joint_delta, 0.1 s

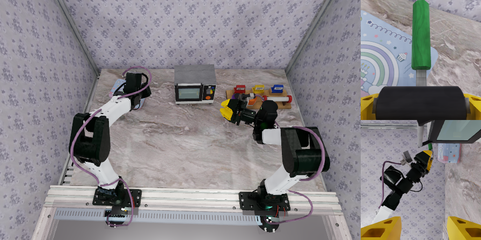R joints 3 93 32 60 -64 88, 346 -140 185, 40 92 -2, 1 -2 -100, 40. L joints -10 99 68 -9 -14 -24, 479 256 141, 76 11 -64, 26 -95 15, 64. Camera -167 13 906, 53 4 -85, 3 -100 -2

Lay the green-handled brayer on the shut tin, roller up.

R500500500500500500501 L541526550424520566488
